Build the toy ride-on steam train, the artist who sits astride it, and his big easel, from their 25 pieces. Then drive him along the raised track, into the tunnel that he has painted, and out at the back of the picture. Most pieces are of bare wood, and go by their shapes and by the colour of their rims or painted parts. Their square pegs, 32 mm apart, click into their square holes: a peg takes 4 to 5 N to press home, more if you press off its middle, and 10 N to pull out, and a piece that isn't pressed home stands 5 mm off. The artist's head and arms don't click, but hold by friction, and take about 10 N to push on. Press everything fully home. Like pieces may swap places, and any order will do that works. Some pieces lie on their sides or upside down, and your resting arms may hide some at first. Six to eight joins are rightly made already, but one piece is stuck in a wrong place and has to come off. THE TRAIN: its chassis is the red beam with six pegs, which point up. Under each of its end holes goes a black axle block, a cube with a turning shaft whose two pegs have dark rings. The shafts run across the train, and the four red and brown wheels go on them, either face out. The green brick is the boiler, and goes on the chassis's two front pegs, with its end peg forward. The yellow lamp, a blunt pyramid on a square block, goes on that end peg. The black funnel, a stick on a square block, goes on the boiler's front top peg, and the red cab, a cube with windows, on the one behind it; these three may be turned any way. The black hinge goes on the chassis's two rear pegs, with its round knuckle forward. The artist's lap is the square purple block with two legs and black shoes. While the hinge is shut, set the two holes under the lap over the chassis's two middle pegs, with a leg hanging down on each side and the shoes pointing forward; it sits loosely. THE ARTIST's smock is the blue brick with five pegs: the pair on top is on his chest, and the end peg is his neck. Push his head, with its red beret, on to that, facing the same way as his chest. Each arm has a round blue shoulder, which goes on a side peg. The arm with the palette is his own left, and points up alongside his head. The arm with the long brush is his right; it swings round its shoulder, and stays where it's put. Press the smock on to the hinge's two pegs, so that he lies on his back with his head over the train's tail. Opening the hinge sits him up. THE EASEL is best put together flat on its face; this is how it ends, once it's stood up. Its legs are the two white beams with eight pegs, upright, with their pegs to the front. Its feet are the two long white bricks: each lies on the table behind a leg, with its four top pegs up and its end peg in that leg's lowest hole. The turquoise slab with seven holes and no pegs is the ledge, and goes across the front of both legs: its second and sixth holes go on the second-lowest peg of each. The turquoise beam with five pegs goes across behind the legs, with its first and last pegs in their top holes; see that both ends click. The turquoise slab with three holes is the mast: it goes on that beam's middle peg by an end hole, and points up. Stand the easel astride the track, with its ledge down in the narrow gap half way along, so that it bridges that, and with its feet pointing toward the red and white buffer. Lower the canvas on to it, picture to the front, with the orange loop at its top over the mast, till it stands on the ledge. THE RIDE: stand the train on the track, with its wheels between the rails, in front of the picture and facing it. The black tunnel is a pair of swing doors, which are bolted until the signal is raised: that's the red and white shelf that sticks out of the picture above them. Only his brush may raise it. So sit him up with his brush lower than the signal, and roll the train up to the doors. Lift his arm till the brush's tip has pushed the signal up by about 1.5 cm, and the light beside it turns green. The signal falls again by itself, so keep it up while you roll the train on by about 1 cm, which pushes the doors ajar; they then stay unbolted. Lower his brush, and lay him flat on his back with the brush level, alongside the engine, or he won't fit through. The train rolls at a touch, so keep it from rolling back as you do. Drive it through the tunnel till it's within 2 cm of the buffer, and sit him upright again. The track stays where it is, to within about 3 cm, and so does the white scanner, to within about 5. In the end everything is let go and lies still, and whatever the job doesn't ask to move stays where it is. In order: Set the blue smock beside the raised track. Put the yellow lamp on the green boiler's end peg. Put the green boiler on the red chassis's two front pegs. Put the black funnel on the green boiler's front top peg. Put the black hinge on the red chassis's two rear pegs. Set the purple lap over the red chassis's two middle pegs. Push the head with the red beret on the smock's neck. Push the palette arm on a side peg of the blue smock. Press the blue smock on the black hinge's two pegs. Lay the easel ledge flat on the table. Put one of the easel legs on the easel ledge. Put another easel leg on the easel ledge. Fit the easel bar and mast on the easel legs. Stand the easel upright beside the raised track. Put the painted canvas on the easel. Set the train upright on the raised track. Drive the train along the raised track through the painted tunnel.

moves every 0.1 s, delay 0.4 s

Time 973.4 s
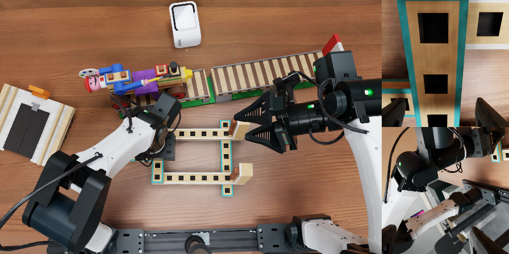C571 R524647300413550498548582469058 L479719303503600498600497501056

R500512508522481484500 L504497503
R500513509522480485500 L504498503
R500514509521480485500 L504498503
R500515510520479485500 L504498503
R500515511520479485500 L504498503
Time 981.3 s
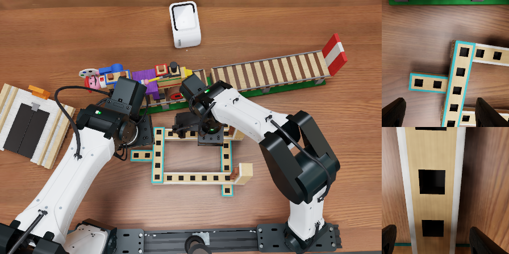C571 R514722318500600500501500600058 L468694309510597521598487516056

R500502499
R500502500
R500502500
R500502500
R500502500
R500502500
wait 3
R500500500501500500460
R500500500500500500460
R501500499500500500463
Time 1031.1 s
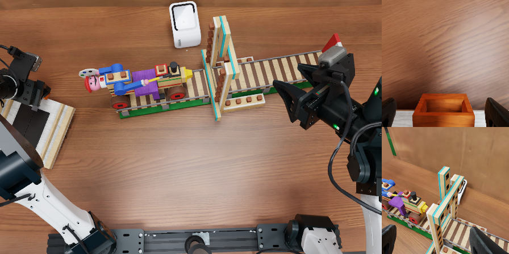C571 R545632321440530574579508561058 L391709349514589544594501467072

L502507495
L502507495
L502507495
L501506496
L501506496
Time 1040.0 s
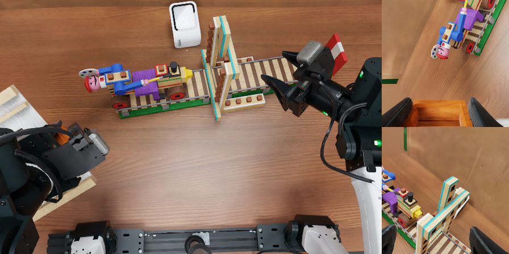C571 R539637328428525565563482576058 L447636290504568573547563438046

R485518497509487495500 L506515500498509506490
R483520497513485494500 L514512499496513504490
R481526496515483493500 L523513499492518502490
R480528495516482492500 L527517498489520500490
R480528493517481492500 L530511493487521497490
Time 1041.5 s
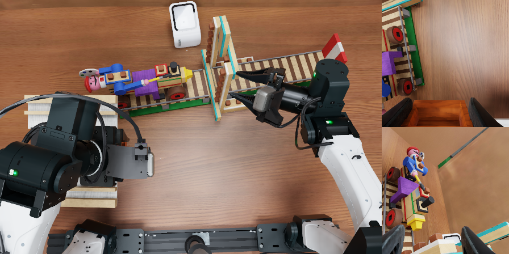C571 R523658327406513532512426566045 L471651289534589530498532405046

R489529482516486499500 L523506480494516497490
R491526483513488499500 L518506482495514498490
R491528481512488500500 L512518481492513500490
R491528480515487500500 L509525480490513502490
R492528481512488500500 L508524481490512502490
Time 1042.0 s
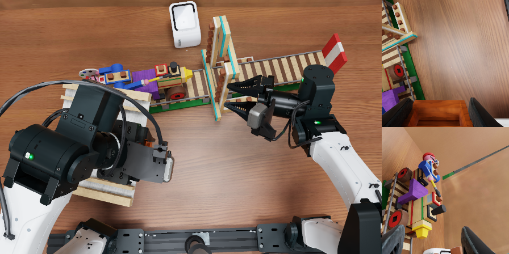C571 R520667323403510520501414551045 L483649286545588517481529406046

R493531479514488501500 L506525481490512503490
R492531476517487502500 L504527479489513504490
R493531477512488501500 L503523481491511503490
R494530476512489502500 L505526485492512501490
R495529476515489503500 L508529489494514500490
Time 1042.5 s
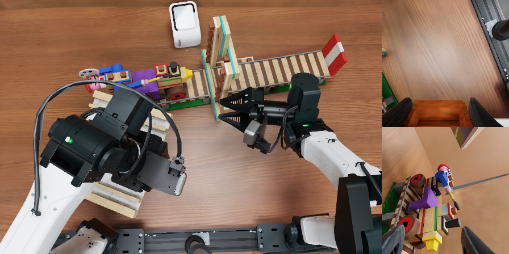C571 R518676319401508510495406534045 L486661280540592498466512407046

R495532473513489503500 L511532491495515499490
R496523478509491502500 L508520493496511498490
R491513483504493500500 L507514494498510497490
R488508487501495499500 L508512496499509495490
R486508489499496498500 L508515496499509495490
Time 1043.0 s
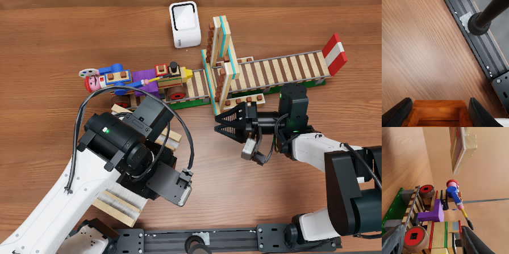C571 R516689312400506499494401516045 L488676275531593480451497413046

R488509493498498498500 L507513495498508496490
R490509495497499498500 L507509496499507496490
R492510495495500498500 L506506496499506496490
R493510495494500498500 L506504497499505496490
R493510494493500497500 L506503497499505496490
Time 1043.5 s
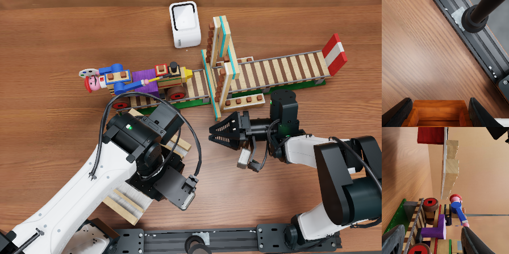C571 R512691309400506492494401508045 L490684274528593474443494418046

R493510493493500497500 L506503497500505495490
R493509494494500498500 L505504497499504495490
R495508495495501498500 L505501497499504496490
R498509495494501498500 L505498497499503496490
R499509495494501498500 L504496498500502496490
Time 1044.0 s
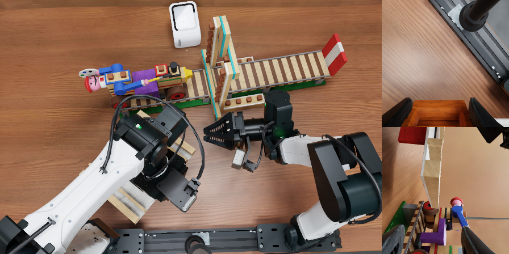C571 R509692308401507491492401509045 L491688274527592472438494421046

R499508495495500498500 L504495498500501496490
R499508494495500499500 L504495498500501496490
R499507495496500499500 L504495498500501496490
R499507495496500499500 L504495498500501496490
R499508494495500498500 L504495498500501496490
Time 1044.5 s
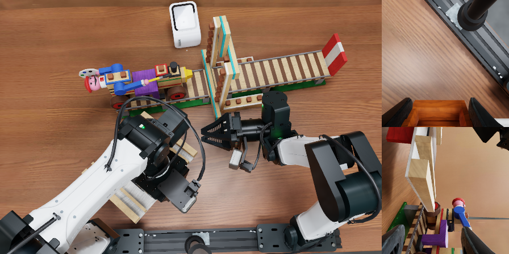C571 R508692308401508492491401510045 L491690274526592470437493423046

R499508494495500498500 L504495498500501496490
R499507494496500499500 L503496498501501496490
R499506495497499499500 L503496499501501497490
R499506494496499499500 L501497499
R499506495497499499500 L501496499
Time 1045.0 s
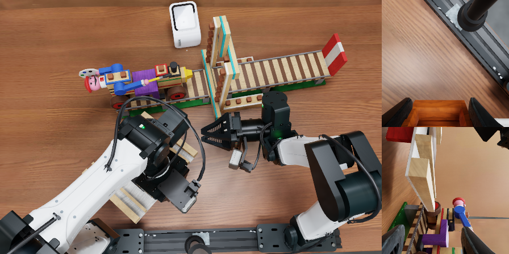C571 R508692308401508492491401511045 L491690274527592470437493423046

R499505495 L500496500
R499505495 L500497500
R499505495 L500497500
R499505495 L500496500
R499505495 L500496500
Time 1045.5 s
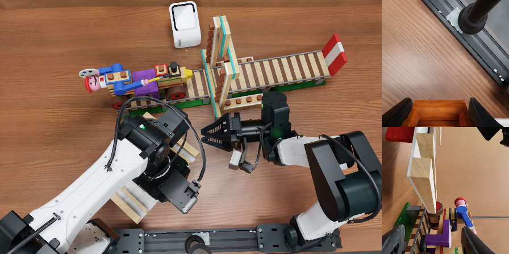C571 R508693308401508492491401512045 L492689273528591469436494424046

R499505496 L500497500
R499504496 L500497500
R500503497 L500497500
R500503497 L500497500
R500502498 L500497500
R500502498 L500497500
R500502498 L500497500
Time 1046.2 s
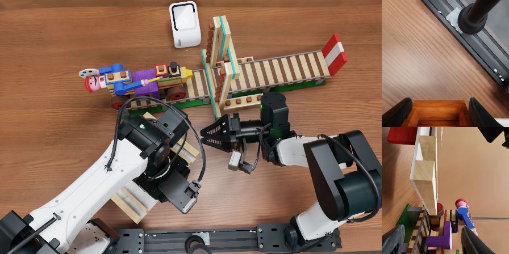C571 R508693307401508491491401512045 L492689273528591470436494424046

R500502498
R500502498
R500502499
R500502499
hold
R497502499
R493503498
R490503499
R490504499496501499500
R490504500495502499500
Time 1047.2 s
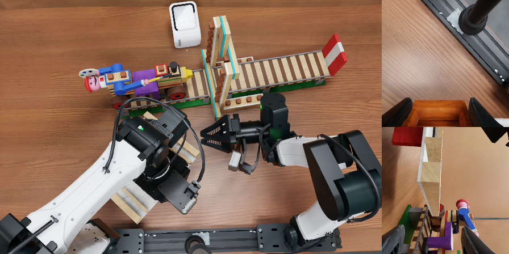C571 R507694307401508491491401512045 L492689273529591470436495424046

R490505501495502499500
R490505501495502499500
R490505501495502498500
R489503502496502499500
R489503502498502499500
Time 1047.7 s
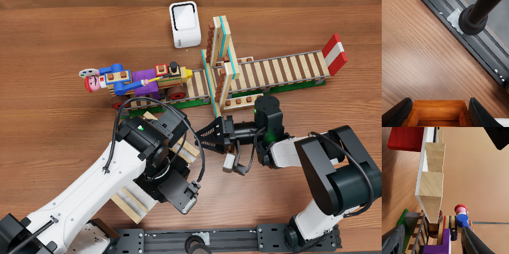C571 R503694306401508490491401510045 L492689273529591470436495424046

R489502503497503499500
R489501504498503499500
R489500505498503500500
R488500505
R489500505
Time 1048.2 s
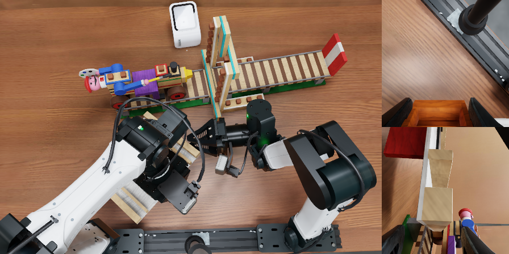C571 R499696305401508489490401512045 L492689273529591470436496424046

R489499506
R491498508
R490497508
R489495509
R490495508
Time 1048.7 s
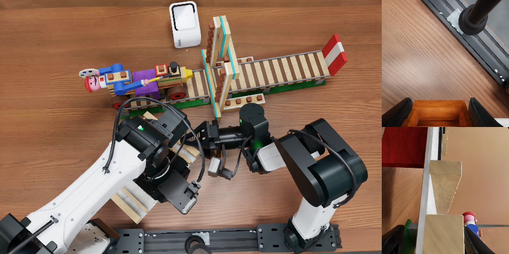C571 R495697303401509490490402514045 L492689273529591470436496424046

R493495509
R495495509
R496494509
R496494508
R496494508
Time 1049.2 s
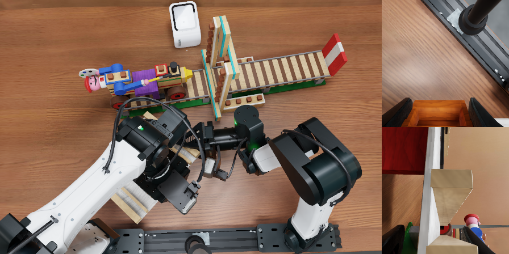C571 R492698303401509490489402515045 L492689273529591470436496424046

R496494508
R496494508
R496494508
R496494508
R497495506
R499498503
hold
R500499501500500500460
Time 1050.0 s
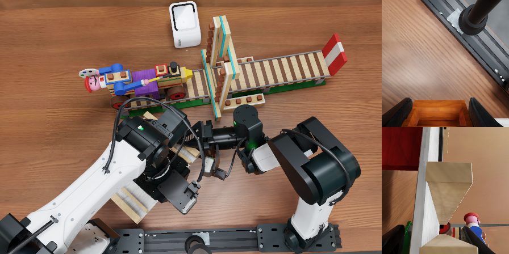C571 R491697304401509491490402514045 L492689273529591470436496424046

R500499501500500500460
R500499501501500500479
R500500501500500500486
R500500501500500500486
R500500501500500500486
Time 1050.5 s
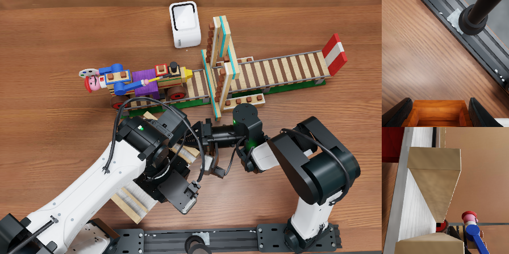C571 R491696305401508491491401514016 L492689273529591470436496424046

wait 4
L500500500500500500527
L500500500500500500527
L500500500500500500523
R500498500
R500498500
R500498500
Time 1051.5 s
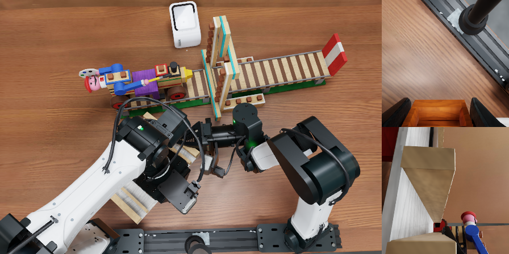C571 R491697305401509491490402515016 L492688274529591471436496424071

R501498500
R501498500
R500498500
R501498500
R501498500
R500498499
R501498500
R501498500
R501498500
R501498500
R501498500
R500498499
R500498499
R500498499
R501498500
R501498500
R500498499
R500498499
R500498499
R500498499
R500498500
R501498500
R501498500
R500498499
R500498499
R500498499
R500498499
R500498499 L497490503
R500498500 L494479506
R500498500 L493469510
R501498500 L496462517504500497500
R500498499 L497465524510498493500
R500498499 L498469530515495489500
R500498499 L495469531519494487500
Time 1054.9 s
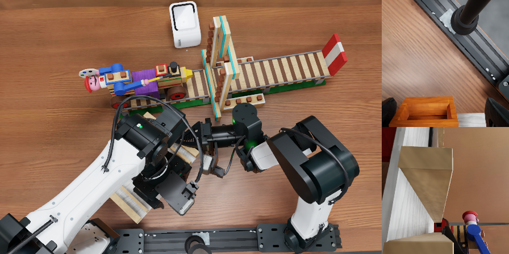C571 R491697305401509491490402515016 L490685273527591467436491424072

R501498500 L495465531522493486500
R501498500 L494461531524493486500
R500498499 L492460530524493487500
R498497498493501498490 L490458528524493488500
R496496498485502495490 L488457526525493489500
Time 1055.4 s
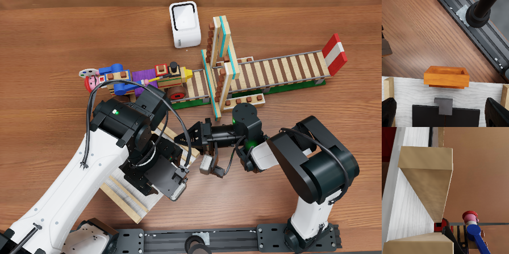C571 R491697305401509491490402515016 L487676282537591482442507419072

R494492499480503494490 L487455523525493490500
R491483500481503495490 L485454521525493492500
R491482501480504495490 L484452518526494493500
R492483500479505495490 L482452517526493494500
R493483500479506494490 L481451513526493495500
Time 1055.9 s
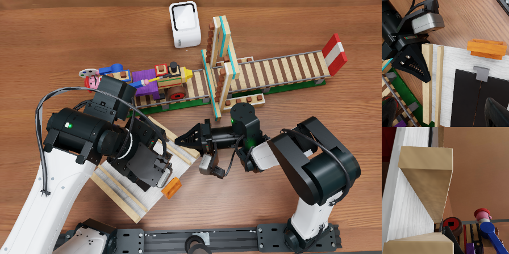C571 R491699305401515491483406530016 L481665292549586512454537419072

R493483499478506494490 L480450511526493497500
R493481500479507494490 L487461506519496498500
R494481500480508494490 L494473503513499499500
R495480500480508494490 L498482501508500499500
R495479500480509494490 L499484502507499499500
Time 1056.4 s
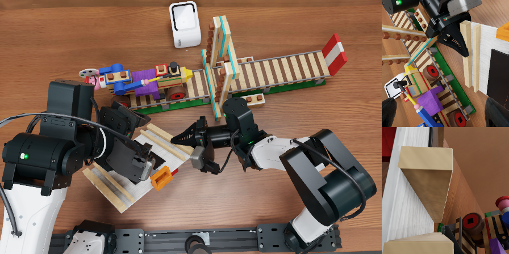C571 R489697304403524491475423558016 L474652299551576541465562429072

R496478500480509494490 L499485501506499499500
R496477499481509494490 L499485501506499499500
R497476499481510494490 L499486500505499499500
R498475499482511494490 L499486500505499499500
R499474498482512494490 L499485500505499499500
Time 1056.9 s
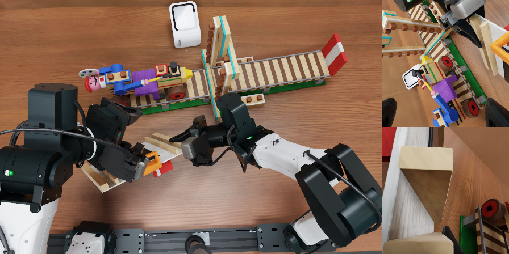C571 R488695303407536493474449582016 L472648299551572546466566434072

R500473498483513494490 L499485500505499499500
R501472498483513494490 L499485500505499499500
R502472498484514494490 L499485500505499499500
R503471498485514494490 L499485500506499499500
R503471497485515494490 L499488500505499499500
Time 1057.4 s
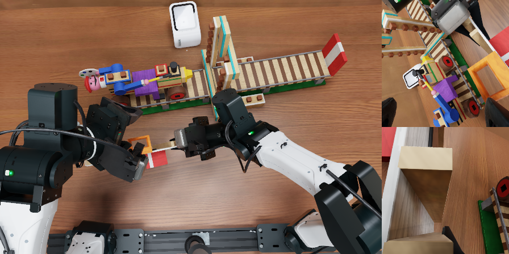C571 R490691302413548494482478596016 L472648299551572546466566434072

R505470498486516494490 L499491500503499499500
R506470497486517494490 L499493501
R508469497487517494490 L499494501
R509468497488518494490 L499495501
R511468497490519493490 L499495501
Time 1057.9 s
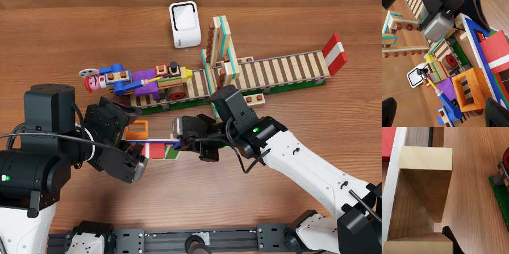C571 R493685300421561497499505600016 L472646299551571548466568436072

R512468497490519493490 L499495501
R513468497492520493490 L499495501
R514468498493521493490 L499495501
R516468498494522493490 L499495501
R518467500495523493490 L500497501
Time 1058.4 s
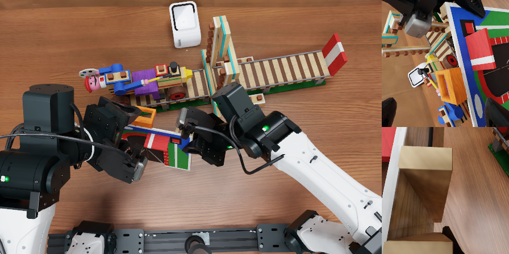C571 R499678297431573500525524594016 L472646299551571548466569436072

R520467501497524493490
R520468501498524493490
R521468503500525493490
R522468505501526493490
R522468509504526493490
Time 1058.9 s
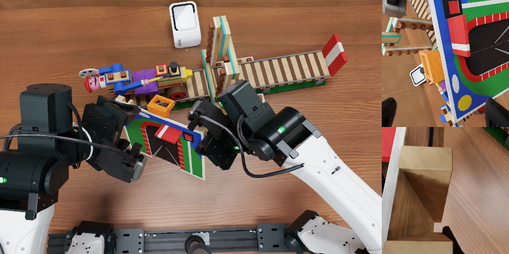C571 R507669295445583506553529579016 L472645299551570550467570436072

R521468512506527493490
R518469518509527493490
R516471523510527493490
R510474532512527493490
R505477539514526493490
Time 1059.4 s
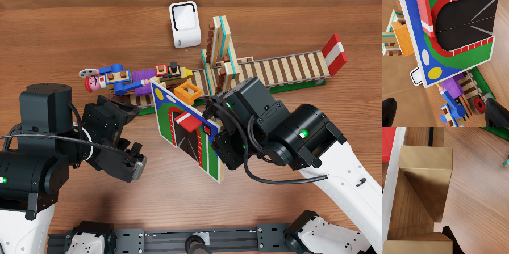C571 R516659295461590518578523558016 L472645299551570550467570436072

R497481543517523494490
R491483545518520495490
R489485542517517496490
R484488542517514497490
R481490541518511497490
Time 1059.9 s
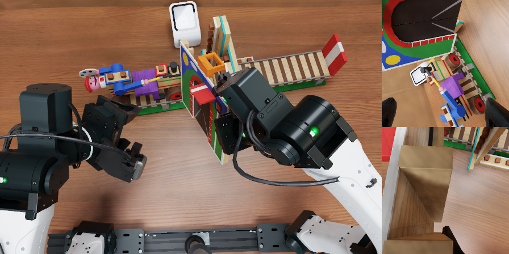C571 R517650305475589538593511535016 L472645299551570550467570436072

R477492545519511497490
R485492534515508497490
R507493529511506497490
R523492528509505498490
R530493528507503498490
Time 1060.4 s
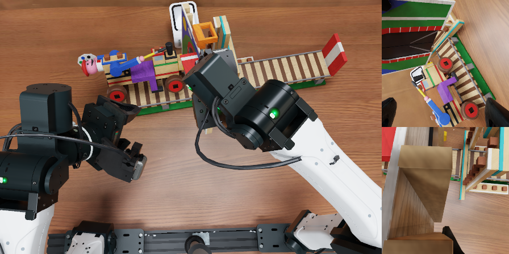C571 R508648319483582555597504523016 L472645299551570550467570436072

R527497517505502497490
R518503506503499499490
R511506501503499502490
R509509499503499503490
R510509500502500503490
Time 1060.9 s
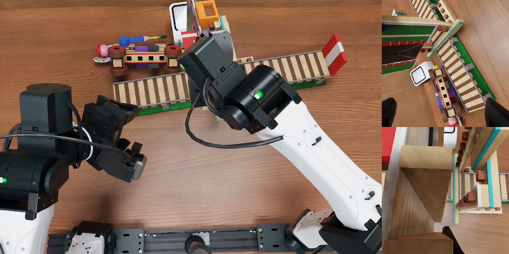C571 R512649330489579561599501517016 L472645299551570550467570436072

R509506500502500502490
R509503500503500502490
R508502500503500502490
R509502499503500502490
R508502500503500502490
